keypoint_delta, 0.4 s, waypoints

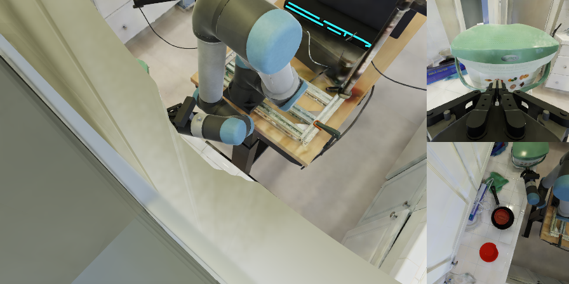R -183 858 488, -87 34 36, 39 0 92, 1. Camera 1027, 0 91 42, 100 0 0

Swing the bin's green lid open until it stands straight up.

R473500510502500505498500496
